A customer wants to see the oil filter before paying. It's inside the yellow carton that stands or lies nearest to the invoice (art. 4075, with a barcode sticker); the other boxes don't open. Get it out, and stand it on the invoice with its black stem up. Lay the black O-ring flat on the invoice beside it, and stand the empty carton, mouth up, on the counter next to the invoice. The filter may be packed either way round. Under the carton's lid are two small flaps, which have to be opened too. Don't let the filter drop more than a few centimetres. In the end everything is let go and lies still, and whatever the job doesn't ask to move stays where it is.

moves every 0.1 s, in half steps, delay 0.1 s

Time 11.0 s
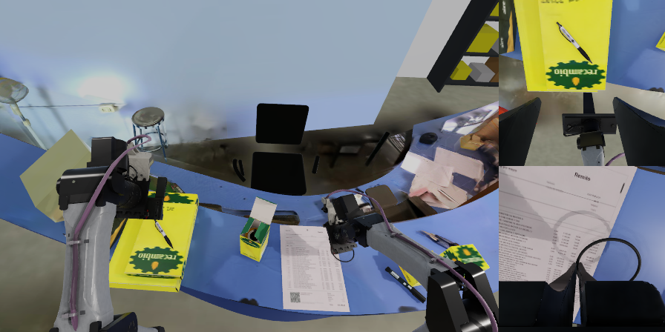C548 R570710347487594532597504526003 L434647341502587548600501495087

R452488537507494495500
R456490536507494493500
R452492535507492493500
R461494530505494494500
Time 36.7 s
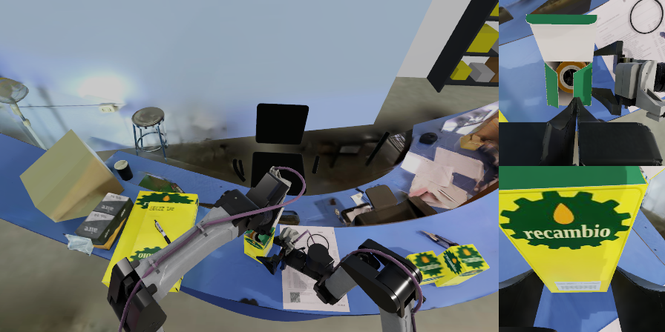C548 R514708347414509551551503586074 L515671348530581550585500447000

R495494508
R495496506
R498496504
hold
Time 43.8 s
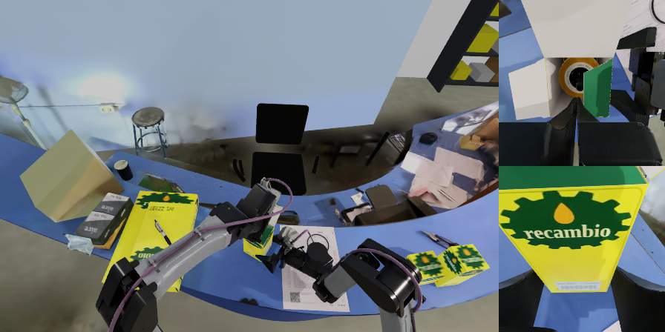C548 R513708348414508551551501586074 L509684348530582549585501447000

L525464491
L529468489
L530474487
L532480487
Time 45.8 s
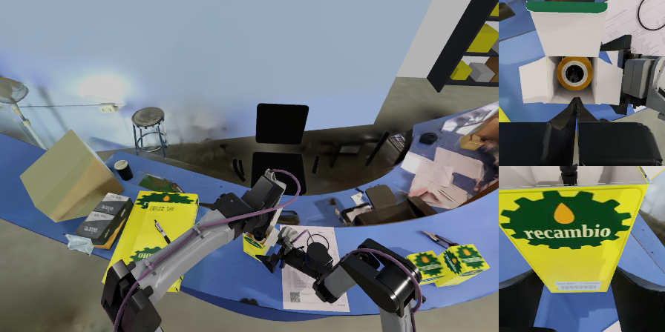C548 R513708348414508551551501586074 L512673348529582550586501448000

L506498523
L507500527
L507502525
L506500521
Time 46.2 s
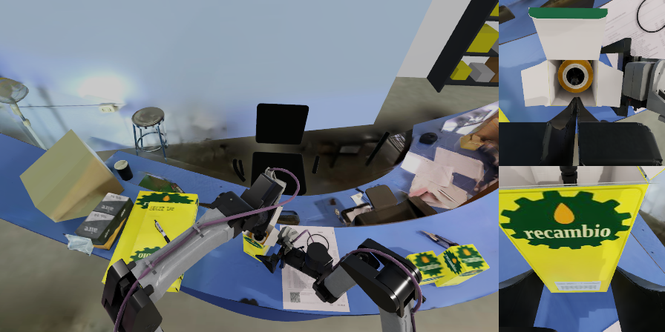C548 R513708348414508551551501586074 L512674349530581550585501448000

L504498517
L504496517
L504496517
L504496517
L504496517
L504496517
L504496517
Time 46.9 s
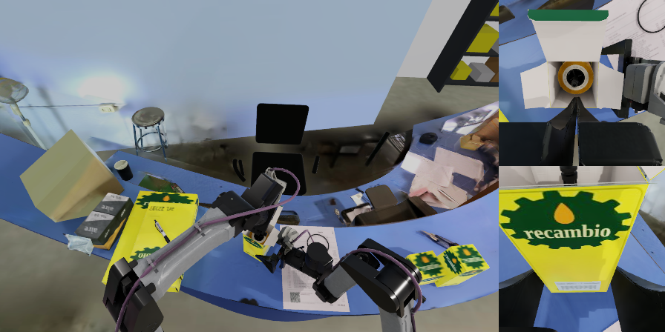C548 R513708348414508551551501586074 L512674350530581550585500447000

L501498512
L501500506
hold
hold
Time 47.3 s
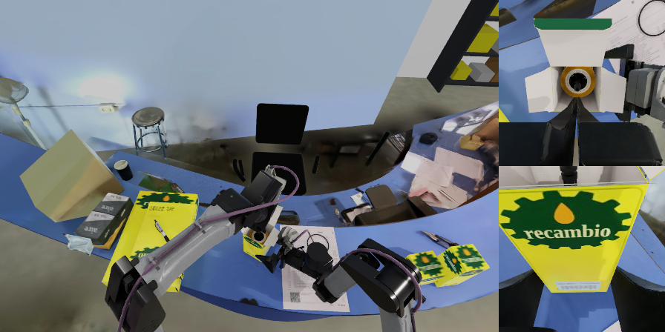C548 R513708348414508551551501586074 L512673351530581550585501447000

hold
L503516506506500497523
L505534509513500493523
L494556497510500497517
L484558484504500500500
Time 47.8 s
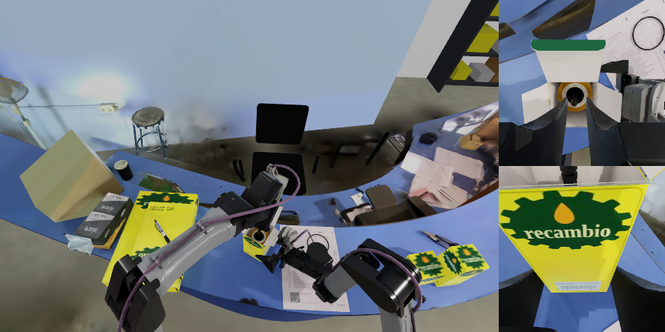C548 R513708348414508551551501586074 L515676355535576554585499447022

L484526484
L484512484
L485510486506500499500
L485514486
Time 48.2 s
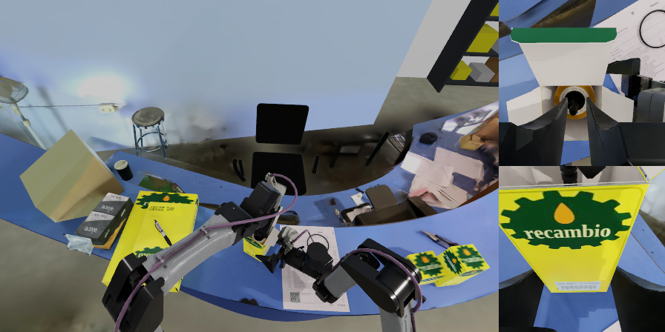C548 R513708348414508551551501586074 L515683354536575556584499446022

L484512484
L486510484
L487508487
L485512486
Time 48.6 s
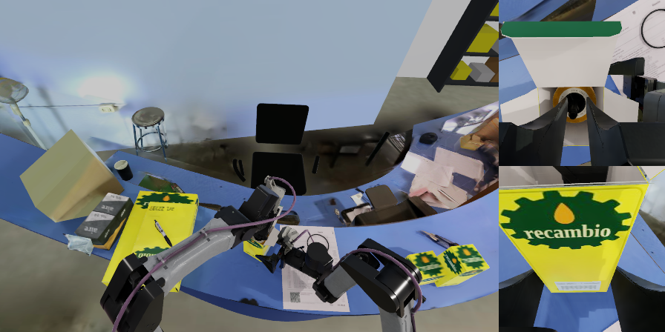C548 R513708348414508551551501586074 L515686354536575556584499446022

L485514486
L485510486
L485504486
L487502487
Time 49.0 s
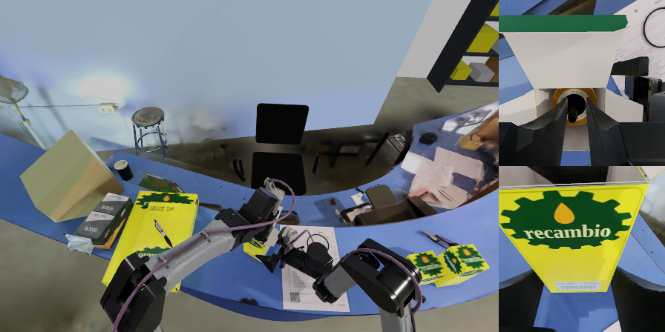C548 R513708348414508551551501586074 L515688354536575556584499446022

L487500487
L487500487
L487500487
L487500487
L487500487
L489496489
L493494493
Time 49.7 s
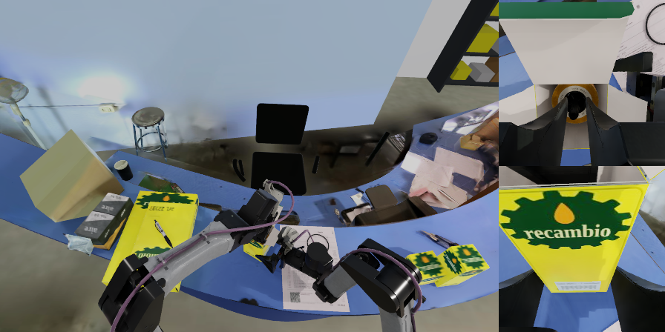C548 R513708348414508551551501586074 L514689353536575556584500446022

L496496498
L496500498
L496502498
L498502498
L498502496
L498502498
L498502498
hold
L498502498
L498502498
L498502498
L498502498498500502477
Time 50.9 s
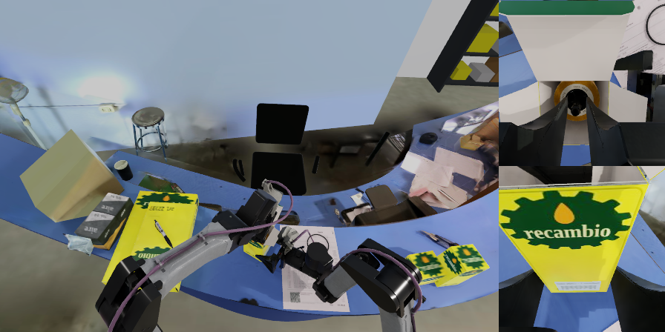C548 R513708348414508551551501586074 L513688353535574557585500447022

L498500498500500500477
L498500498500500500491
L498500498498500500492
L500500498498500500493
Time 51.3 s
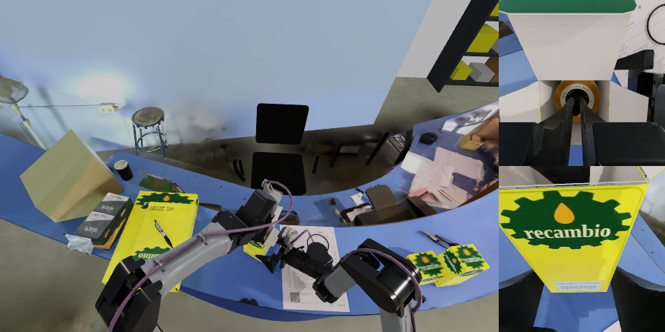C548 R513708348414508551551501586074 L513688353535574557585500447008

L500500498500500500493
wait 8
L500486500
L500470500
L502446500
L506424505
R504506504 L509402509505500494492
R505508507 L511392511505500494492
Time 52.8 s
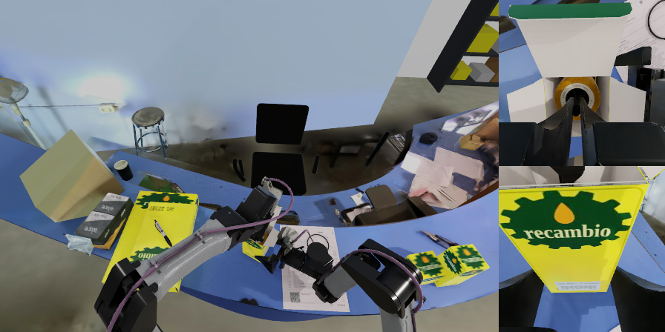C548 R513707347413507549549502587074 L511683352533577555585502447008

R506508505 L513386511505500492492
R506510505 L515388512505500492492
R506510505 L515398512505500494492
R504510502 L517406514
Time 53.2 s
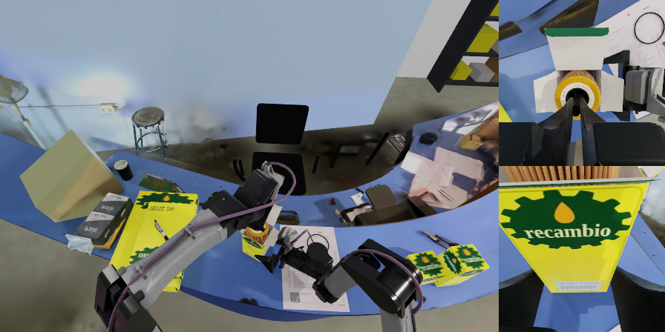C548 R513707348414507550550501586074 L511663351534575556585501447008

R504510500 L517416514
R502510500 L516418516
R502510498 L516416516
R502510498 L518414516
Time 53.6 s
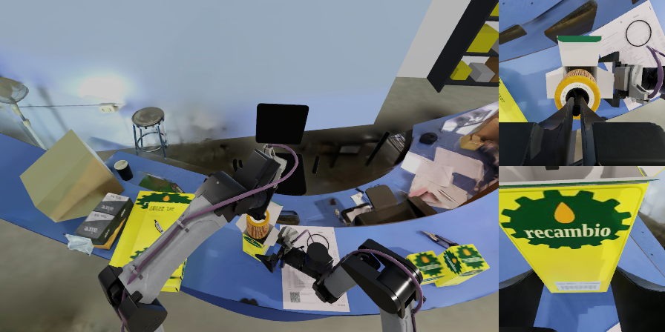C548 R513707348414507551551501586074 L511648351533576556585501447008

R502510498 L518444518
R502510498 L518478518
R502510498 L513504511
R502510498 L511510509
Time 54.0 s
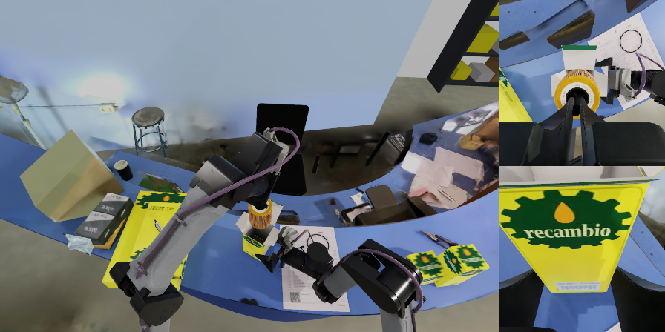C548 R513707348414507551551501586074 L512640352535574558585501447008

R500510498 L511510509
R502510498 L511510509
R502510498 L511510511
R502510498 L511508509
R502510498 L511508509
R502510498 L511508511
R502510498 L513508511
R502510500 L513506511
R502510500 L511506509
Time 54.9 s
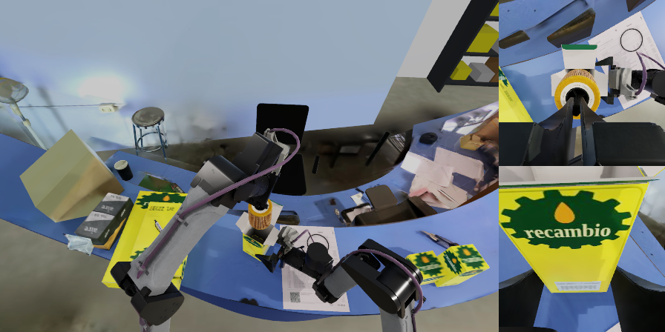C548 R513707348414507551551501586074 L512640352535574557585501447008

R502508500 L511506509
R502510498 L511506509
R500510498 L511506509
R500510498 L511506509
R500510498 L511506509
R502510498 L511506509
R502508498 L511506509
R500508498 L511506509
R500508498 L509506507
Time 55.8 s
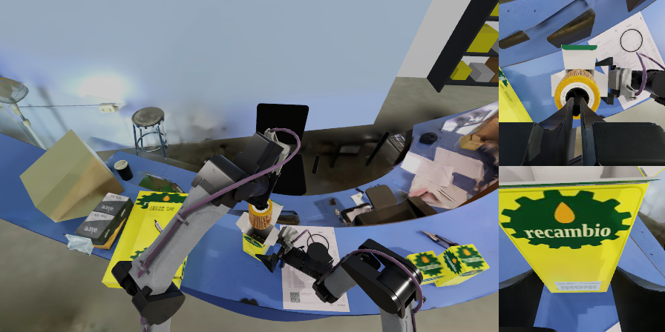C548 R513707348414507551551501586074 L512641352535574557585501447008

R502508498 L506504505
R502508498
R500508498
R500510498
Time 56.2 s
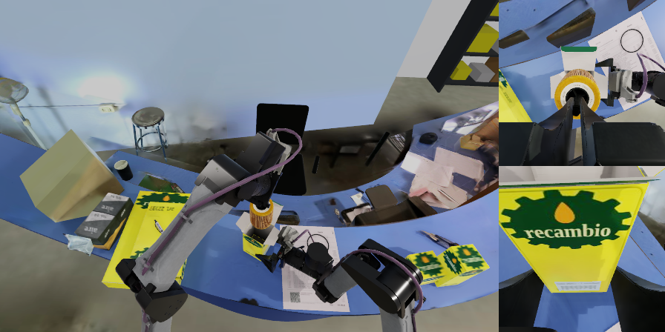C548 R513707348414507551551501586074 L513641353534575557585501447008

R502508498
R502508498
R500508498
R500508498
R502508498
R500508498
R500508498
R500514498
R502518498
R502518498
R500518498
R500514498
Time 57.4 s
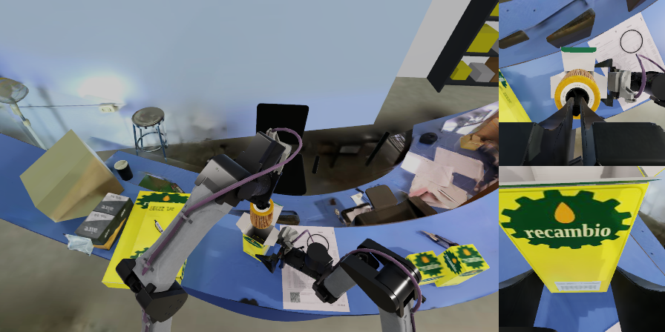C548 R513707348414507551551501586074 L513641353534575557585501448008

R500512498
R500510500
R500510500
R500510500
R500510500
R500510500
R500508500
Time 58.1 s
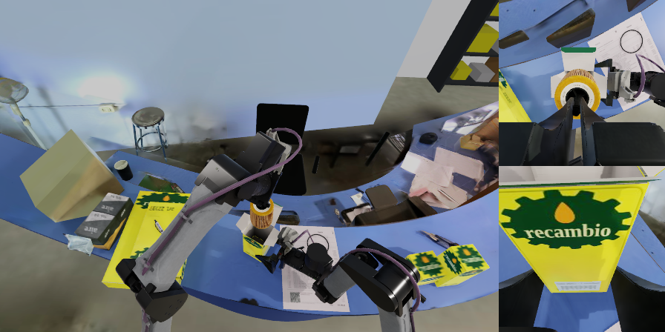C548 R513708348414508551551501586074 L513641353534575557585501448008

R500506500
R500506500
R500506500
R500506500
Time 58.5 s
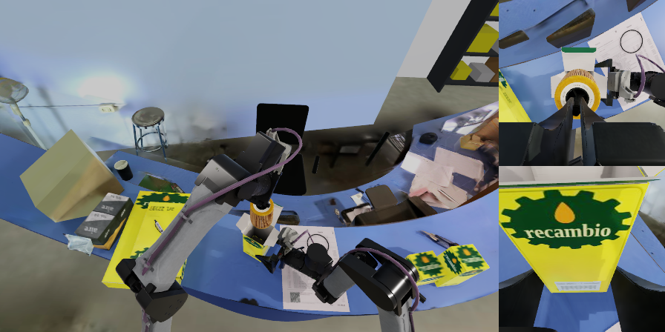C548 R513708348414507551551501586074 L513641353534575557585501448008

R500506500
R500506500
R500504500
R500504500
R500504500
R500504500
R500504500498500500514
R500502500498500500514
R515480492498500498512
R526448483498500498500
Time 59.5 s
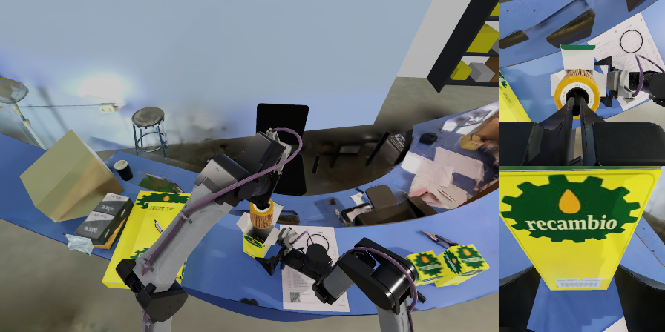C548 R514711348415510551551502586086 L513641353534575557585501448008

R545424471499500492500
R552402467501498490500
R545414471503496490500
R549422473503500490500
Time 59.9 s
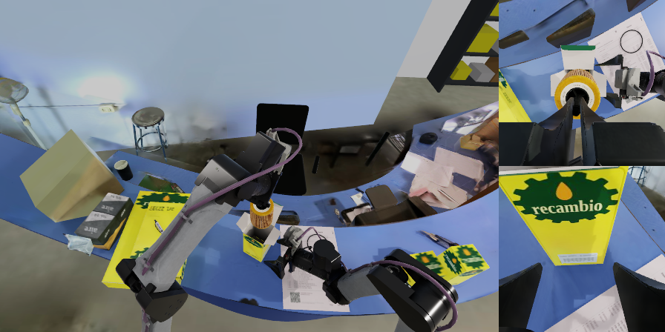C548 R523705343417524551553505584086 L513641353534575557585501448008

R557434470497504488500
R561432470497508490500
R564422481501514494500 L525498489502500498493
R568428485499520494500 L551498475
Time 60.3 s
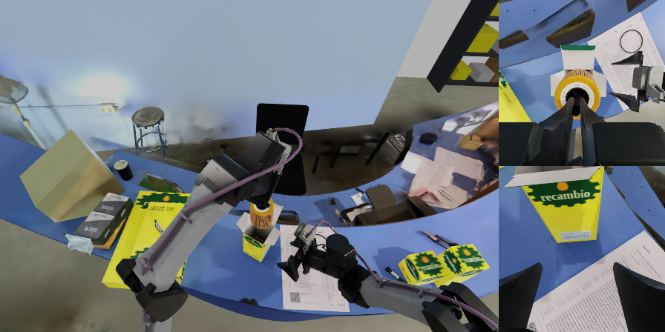C548 R532700339422536551557507582086 L513641353535575557585501447008

R569432491500524496500 L566500469504500496493
R568428499502526496500 L566504467506498499493
R572422502500530496500 L561504470506494499493
R566418507502528496500 L559500476508492499493
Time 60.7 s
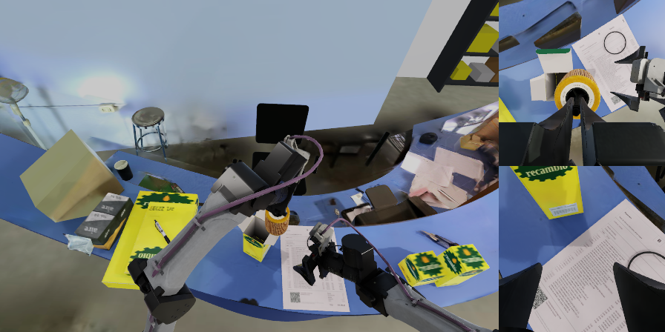C548 R545697334432548555566509574086 L525641347539573556583499444008

R565408511504530498500 L561506478508490499493
R567412509502530498500 L559514476506490501493
R568418505502530498500 L555518478506490501493
R566418505504530498500 L546540483502492504493
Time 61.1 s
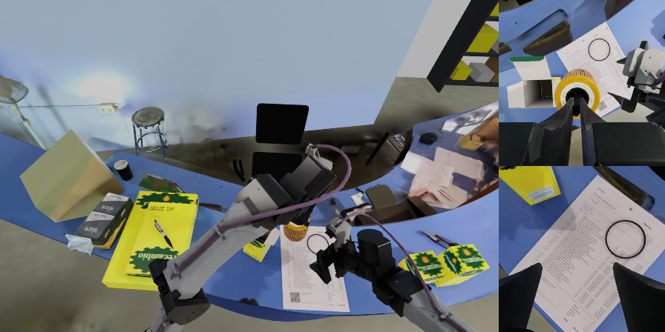C548 R558691333444557560577510563086 L537642342540570559583499444008

R568418503502530496500 L537558490497492506493
R568420501502530496500 L533574495495492510493
R568420501502530496500 L523594496493492513493
R568422499503528494500 L520600498493494513493
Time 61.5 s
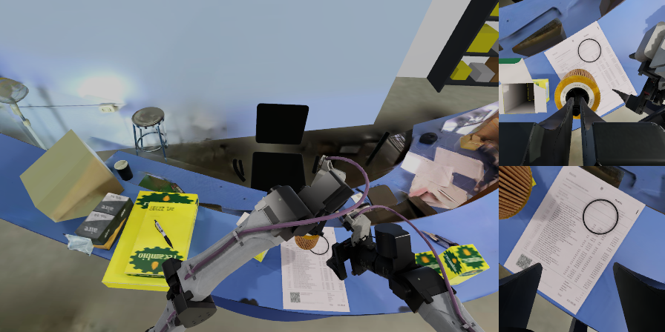C548 R571683331459566563588509547086 L546651340539571558584498445008

R568424499503528494500 L512604497491496513493
R548436503506520497500 L502568496495496510493
R552438499505520494500 L503564494495498510493
R563440493499522490500 L507570493495498508493
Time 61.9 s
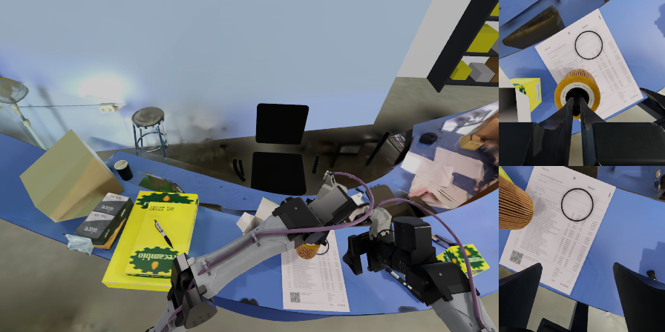C548 R580678330469570564593509535086 L548664340535575555585500447008

R569436495499524488500 L509582491493498509493
R568436499501524488500 L501582488493498509493
R565442497501522488500 L501572492495500506493
R559446496501518488500 L495564491497500508493
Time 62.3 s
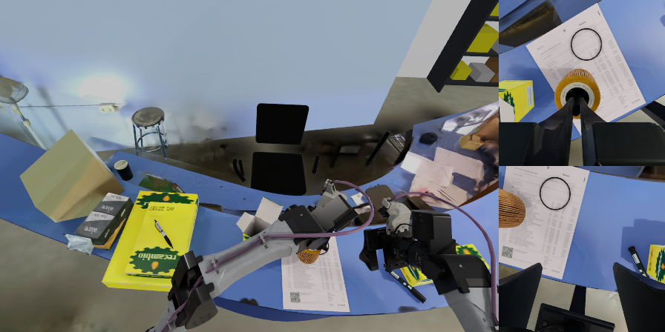C548 R593671328483577561598506520086 L551675340534577554585499447008

R549452495503514490500 L491550489497500506493
R534458498505510490500 L491532491
R518474498509504493500 L489528489
R508484499509502495500 L491524489
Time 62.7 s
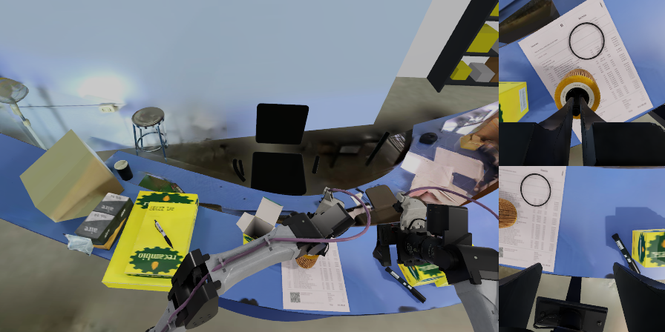C548 R599668327489580560599503513086 L551682340533578553585500447008

R506490499508500497500 L489520491
R504496498508500497500 L489516491
R502498498508500497500 L489512491
R501498494508500499500 L489508491
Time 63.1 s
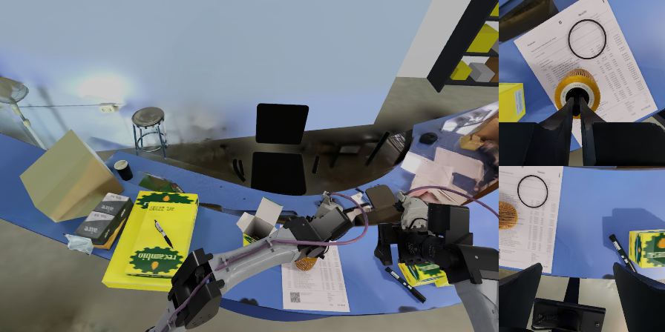C548 R600668328490579560599502513086 L551686340532578553585501447008

R501494494508500499500 L489508491
R501490494508500499500 L489508491
R499488494508500499500 L489502491
R499488494508500499500 L489498491
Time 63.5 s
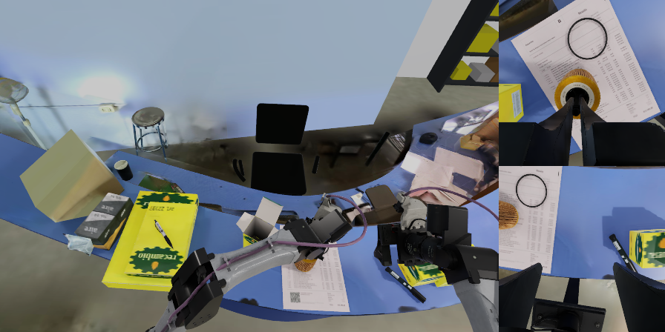C548 R600669328490579560599502513086 L551689340532578553585501447008

R499488494508500499500 L489498489
R499488494508500499500 L489498489
R499488494508500499500 L489498491
R498492496506500499500 L489498491
L489498489
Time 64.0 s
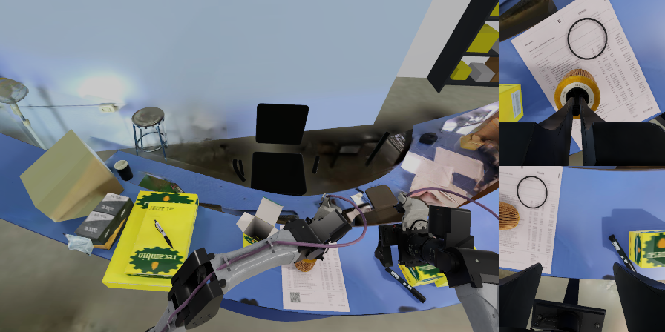C548 R600668327491578562599502513086 L552689340532578553585500447008

L489498489
L487498491
L489498491
L489498489
L489498489
L489498491
L487496491500500502533
L487494491500500502533
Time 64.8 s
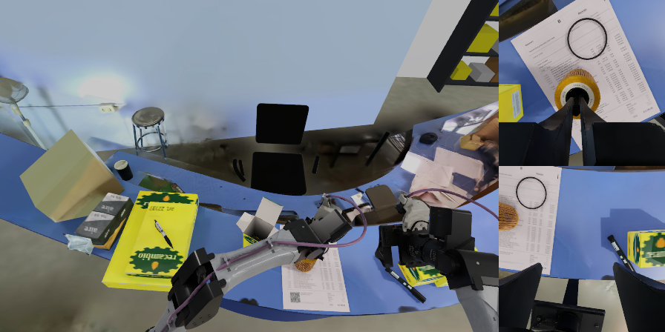C548 R600668327491578562599501512086 L552689340532578553585500447015

L489490491500500502524
L489490491
L480462478
L474436465
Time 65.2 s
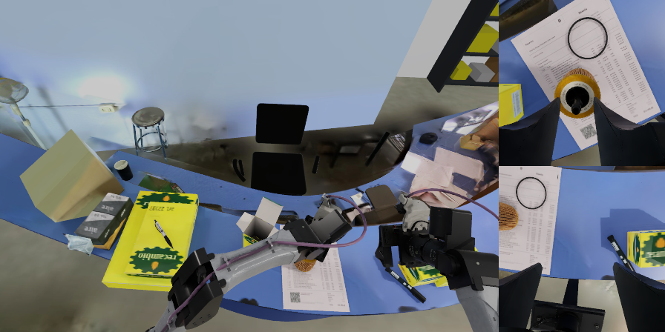C548 R600668327491578563599501512086 L551689340531579552585501447040

L474402457
L479368456507500489500
L478344458509498487500
L472336461509496489500
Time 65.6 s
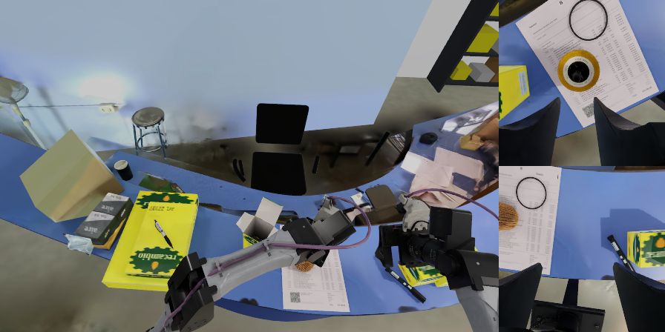C548 R600668327491578563599501512086 L547680333529582549584503446040

L472336465509496491500
L473340467509496491500
L488406483509496493500
L502486498506496499500
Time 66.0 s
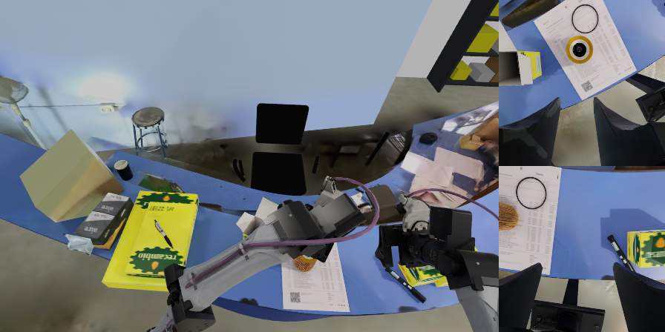C548 R600668327491578563599501512086 L542648325537577553584497446040

L500540502501496510500
L494542501501496510500
L488522499501498508500
L482500496
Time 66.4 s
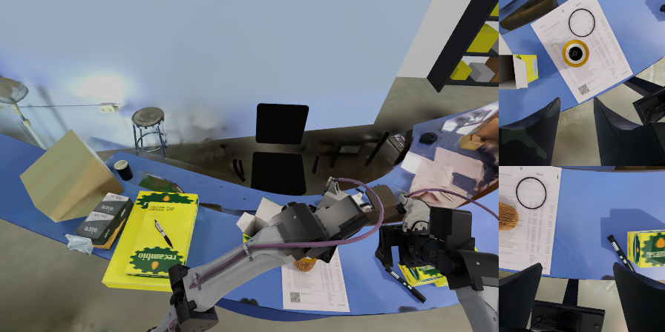C548 R600668327491578563599501512086 L545655326533579552584500446040

L482484496
L482484496
L482484496
L482484496
L482484496
L482484496
L482484496
L482484496
L484486496
L486490497
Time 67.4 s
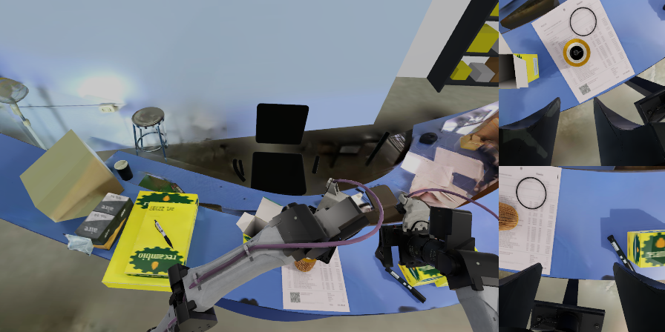C548 R600668327491578563599501512086 L544654326533579552585500447040

L490500499
L494506499
L494508499
L496506500
